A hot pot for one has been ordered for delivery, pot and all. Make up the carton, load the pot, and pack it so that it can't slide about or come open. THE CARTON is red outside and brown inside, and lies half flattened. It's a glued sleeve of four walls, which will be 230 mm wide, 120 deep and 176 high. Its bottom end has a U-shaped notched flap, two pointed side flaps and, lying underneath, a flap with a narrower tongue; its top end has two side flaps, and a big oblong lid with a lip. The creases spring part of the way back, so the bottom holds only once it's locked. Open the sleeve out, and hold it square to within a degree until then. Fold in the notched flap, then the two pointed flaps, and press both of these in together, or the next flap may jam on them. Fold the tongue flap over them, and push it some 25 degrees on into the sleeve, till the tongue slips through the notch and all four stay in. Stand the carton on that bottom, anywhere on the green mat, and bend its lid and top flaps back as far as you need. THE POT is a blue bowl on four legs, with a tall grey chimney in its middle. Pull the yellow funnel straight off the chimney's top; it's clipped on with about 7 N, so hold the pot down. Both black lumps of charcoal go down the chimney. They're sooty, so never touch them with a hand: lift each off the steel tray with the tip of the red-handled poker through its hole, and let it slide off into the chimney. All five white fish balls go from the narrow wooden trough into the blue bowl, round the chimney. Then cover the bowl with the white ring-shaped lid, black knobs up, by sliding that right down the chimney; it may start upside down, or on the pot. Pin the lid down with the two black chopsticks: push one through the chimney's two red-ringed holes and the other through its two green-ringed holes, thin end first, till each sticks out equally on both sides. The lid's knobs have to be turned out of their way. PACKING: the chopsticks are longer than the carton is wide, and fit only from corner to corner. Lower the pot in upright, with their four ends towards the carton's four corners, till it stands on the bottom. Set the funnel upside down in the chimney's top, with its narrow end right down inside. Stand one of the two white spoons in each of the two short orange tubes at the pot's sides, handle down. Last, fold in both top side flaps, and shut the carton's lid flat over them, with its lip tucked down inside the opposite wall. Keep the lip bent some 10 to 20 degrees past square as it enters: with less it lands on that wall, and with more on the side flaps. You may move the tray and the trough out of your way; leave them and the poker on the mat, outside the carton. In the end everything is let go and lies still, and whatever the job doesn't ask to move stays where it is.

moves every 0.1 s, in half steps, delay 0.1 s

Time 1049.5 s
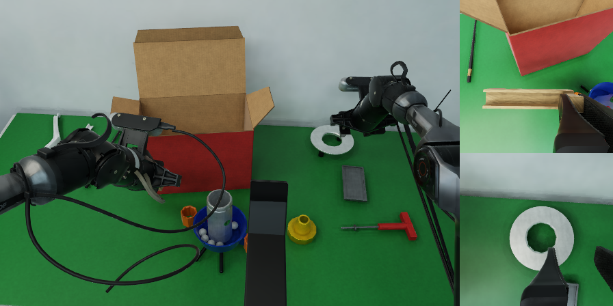C545 R577666432496588547600503503049 L463646382516579559596501473014

R498506500 L445538520496484502490
R498506500 L433548521492480505490
R498506500 L451540516494484502490
R498506500 L451540514492486503490
R498506500 L445546512490484503490
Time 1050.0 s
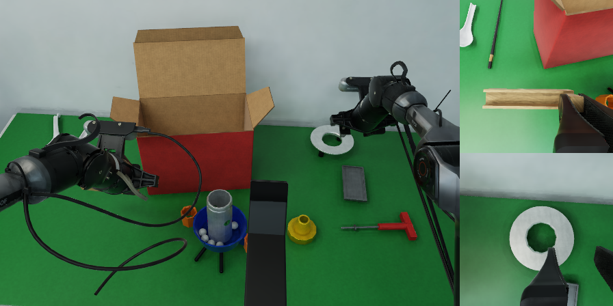C545 R577667432496588547600503503049 L452653384508582557599502484014

R498504500 L435556513488480503490
L451546510492486503490
L452548507490486503490
L448552506488486503490
L440562504486482503490
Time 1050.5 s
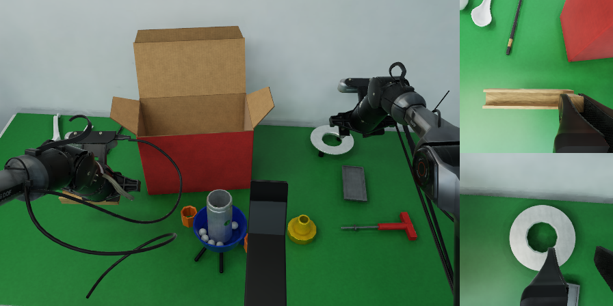C545 R577667432496588547600503504049 L439662385499586551600503496014

L454550501490486503490
L470550502492490501490
L480550503496494500490
L482552503496496500490
L486544503
